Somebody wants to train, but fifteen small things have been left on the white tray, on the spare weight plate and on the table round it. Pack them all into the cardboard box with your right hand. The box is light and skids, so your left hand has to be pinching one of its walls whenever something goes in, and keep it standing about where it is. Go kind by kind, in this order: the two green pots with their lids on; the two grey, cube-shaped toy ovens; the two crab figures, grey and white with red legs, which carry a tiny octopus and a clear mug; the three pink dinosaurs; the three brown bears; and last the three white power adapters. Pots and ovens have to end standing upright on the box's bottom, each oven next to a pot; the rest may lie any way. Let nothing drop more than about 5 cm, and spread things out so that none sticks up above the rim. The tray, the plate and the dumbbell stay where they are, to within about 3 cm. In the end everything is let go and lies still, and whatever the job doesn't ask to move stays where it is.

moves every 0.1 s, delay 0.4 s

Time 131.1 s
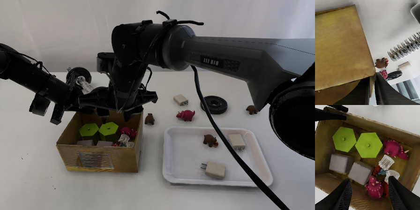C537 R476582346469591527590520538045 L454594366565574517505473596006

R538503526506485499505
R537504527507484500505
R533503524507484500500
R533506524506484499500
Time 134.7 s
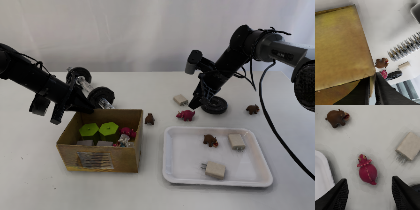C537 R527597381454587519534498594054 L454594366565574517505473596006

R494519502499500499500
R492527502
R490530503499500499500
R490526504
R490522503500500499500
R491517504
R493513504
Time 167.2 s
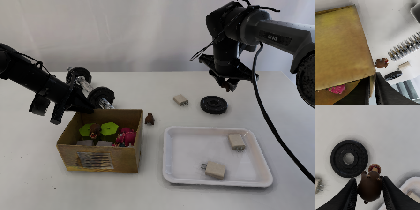C537 R550582381529589535572504430031 L454594366565574517505473596006

R470503490501494498500
R467502490502493498500
R465502488502493498500
R461502487502492498500
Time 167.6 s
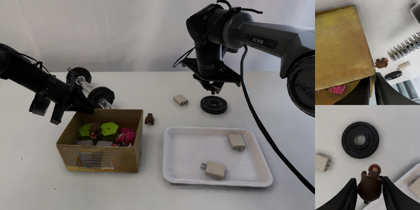C537 R537582377527589538578503438031 L454594366565574517505473596006

R469502491502494499500
R467503490502493499500
R464503490502493498500
R459502489503492498500
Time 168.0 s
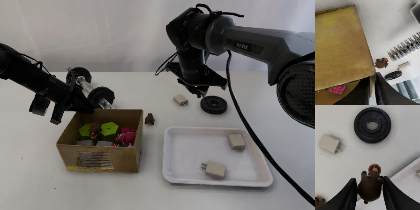C537 R528582373525588540582502443031 L454594366565574517505473596006

R468503492502494498500
R467505491502494499500
R465506490503493499500
R461505488504493499500
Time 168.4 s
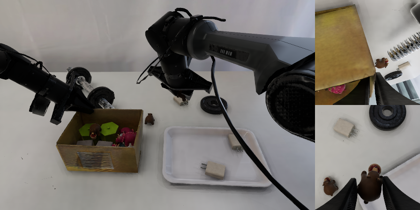C537 R515582369522587545587503451031 L454594366565574517505473596006

R469505491503494498500
R466505491503494499500
R463505490504493499500
R460505488504492499500
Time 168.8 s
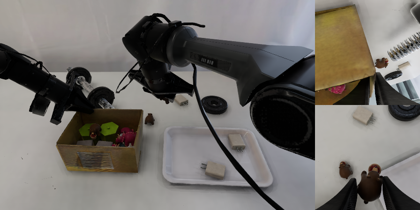C537 R505582366519586548590504457031 L454594366565574517505473596006

R469505491504494499500
R468506490504494500500
R464506490504493500500
R459507489505492500500
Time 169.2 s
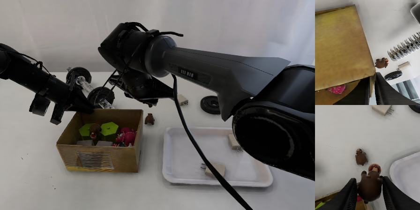C537 R492582362514584553594506466031 L454594366565574517505473596006

R468506491504494500500
R482519496500496497500
R493529501498498496500
R500535504497499495500
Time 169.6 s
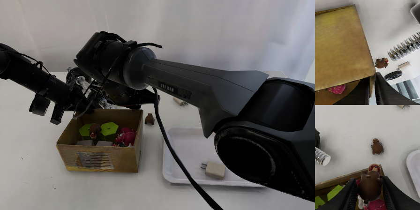C537 R481583359509582557596508473031 L454594366565574517505473596006

R502534503497499495500
R501524503498499496500
R500520502
R499518502499499499500
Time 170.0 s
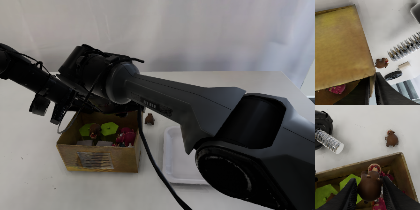C537 R476588357509582557597506477031 L454594366565574517505473596006

R499517502
R499518502
R499519501499500499500
R498519501
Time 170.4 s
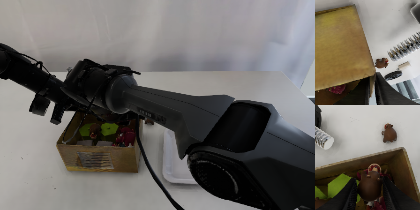C537 R477594357511583555597502477031 L454594366565574517505473596006

R498518501
R498515501
R497510502500500500514
R498509501500499500509
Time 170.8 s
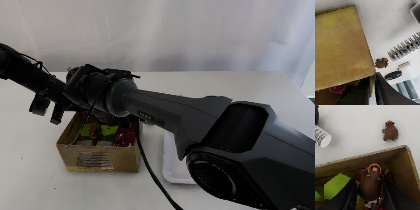C537 R477597357512583554597501477031 L454594366565574517505473596006

R498508501
R499507501
R499507501
R499507501
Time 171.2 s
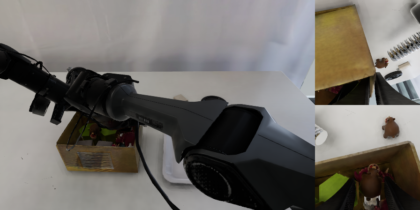C537 R477599357512583554597501477038 L454594366565574517505473596006

R499506501
R499506501
R499506501
R499505500
R499505500
R499505500
R499505500
R499505500
R499491500501500500500
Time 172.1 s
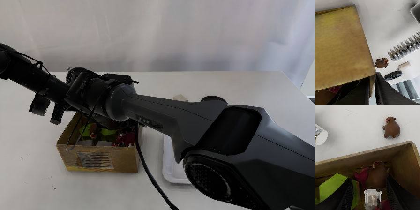C537 R477599357512583554597501477041 L454594366565574517505473596006

R499478500502500501500
R501457502503499504500
R502438505505499507500
R503444504504499506500
R503461501503500504500
R504481498
R503491496
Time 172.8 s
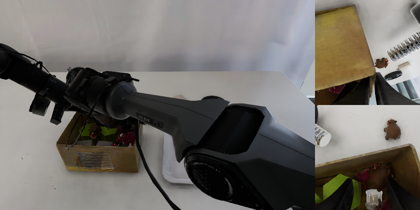C537 R476596358510583555597503478041 L454594366565574517505473596006

R504492496
R504491496
R503491496
R502492498
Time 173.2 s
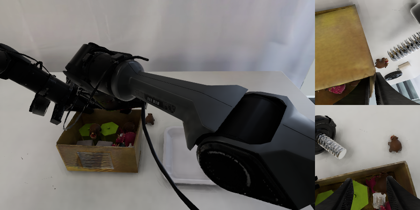C537 R476586360505581559597509479041 L454594366565574517505473596006

R500496499
hold
hold
hold
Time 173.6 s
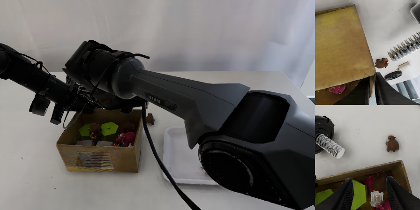C537 R477584359506581558597508478041 L454594366565574517505473596006

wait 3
R510499509496498501500
R521497519493495503500
R530495527490494504500
R535497532490493506504
R533500532490492508500
R529504527490492508500
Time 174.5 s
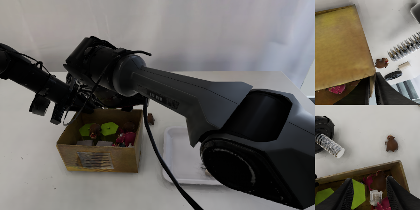C537 R478584360505583556598508480041 L454594366565574517505473596006

R521512523491491510500
R515520517491491509500
R510526513492492508500
R507525510494494507500
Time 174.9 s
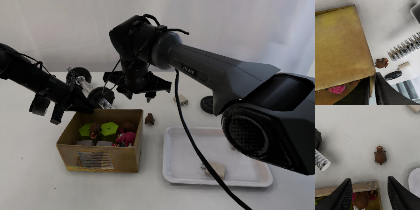C537 R490583371494590544598513486044 L454594366565574517505473596006

R503523507495496506506
R501520505497497505506
R499518503498498504500
R499517503498499503500
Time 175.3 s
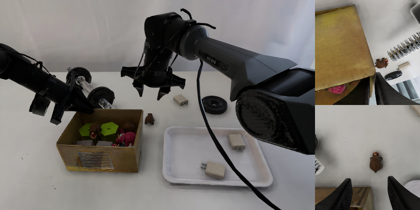C537 R495587375482592534597521493044 L454594366565574517505473596006

R500515504498499503500
R501515504498499503500
R501515504498499503500
R501513504
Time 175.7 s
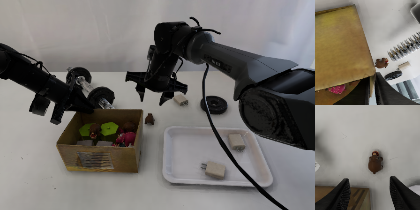C537 R495591375478593531597525495049 L454594366565574517505473596006

R501511503
R502508503
R502507503
R502506504
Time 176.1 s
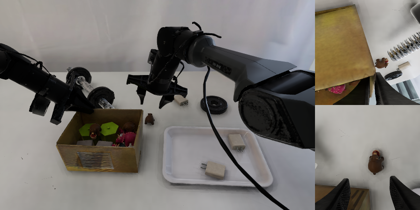C537 R495594375475593528596527496049 L454594366565574517505473596006

R502506504
R501505503
R501504502
R500502500
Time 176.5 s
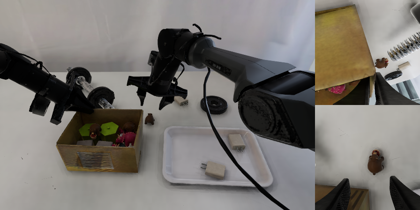C537 R495595375475593527596527496049 L454594366565574517505473596006

hold
hold
hold
hold
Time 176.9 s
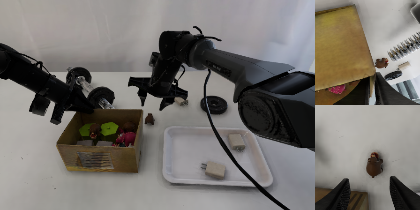C537 R495597376474593528596528496049 L454594366565574517505473596006

R498509501500503500500
R497518502500506500500
R495527504500507500500
R494530503500507500500
R494528503500505499500
R496518502500503499500
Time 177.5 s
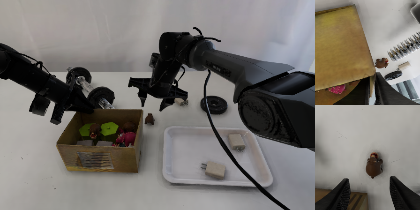C537 R495598376474593528596528495049 L454594366565574517505473596006

R497513502
R497510503
R496509504
R496508504
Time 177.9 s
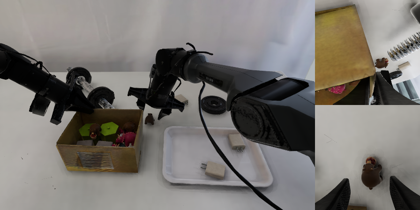C537 R494608377476593529595528487049 L454594366565574517505473596006

R495505503
R495501503
R496500502
R497500501502500500495
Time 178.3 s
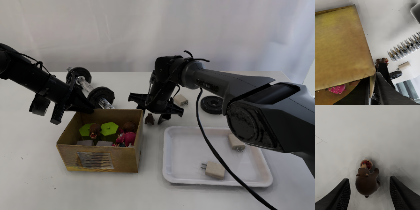C537 R494612378477593528595528486049 L454594366565574517505473596006

R497500500501500500495
R498500500501500499492
R498500498500499499492
R498500499500499499492
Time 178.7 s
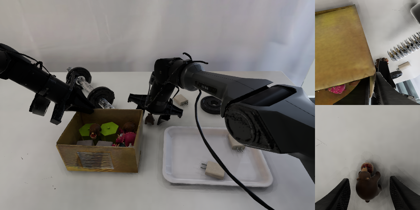C537 R494613379476593529595529486048 L454594366565574517505473596006

R499499499500500500492
R500499500500500500492
R501499500500500500492
R500499500500500500492
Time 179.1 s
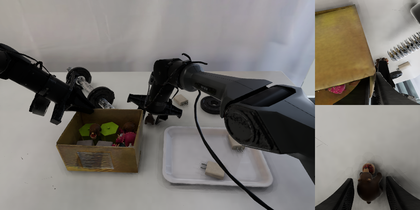C537 R493613379476593530595529486038 L454594366565574517505473596006

R500499500500500500495
R501499500500500500495
R501494500500500500506
R500490500
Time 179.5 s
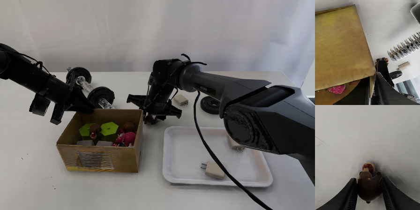C537 R493613378476593530595528486030 L454594366565574517505473596006

R501491499
R500492500
R500493501
R500494501
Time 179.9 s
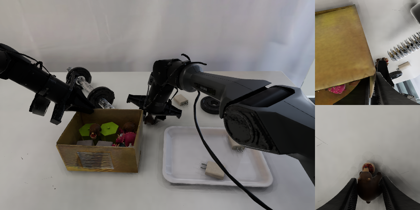C537 R493613378477593529595528486030 L454594366565574517505473596006

R500494501
R500494501
R500495501
R500496501
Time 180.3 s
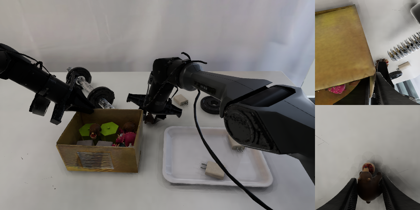C537 R493612378477593529595528486030 L454594366565574517505473596006

R500497500
hold
hold
R501502500
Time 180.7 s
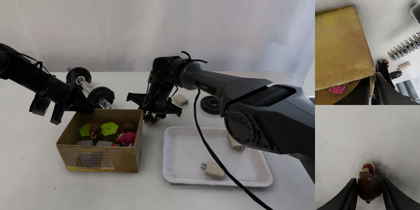C537 R493611378477593529595528486030 L454594366565574517505473596006

R501503500
R501503500
R501502500
R501502500
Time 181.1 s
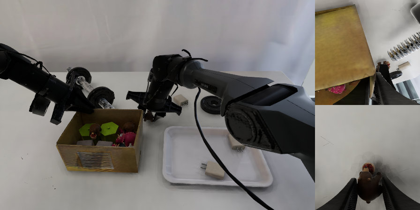C537 R493610378476592530595529487030 L454594366565574517505473596006

R501502500
R501502500
R500502500
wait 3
R502490502502500499500
R502477503504500498500
R502457505510501495500
R500439507515501493500
R493433503520500492500
R488437496521500491500
R480455482521500490500
R474470474521500491500
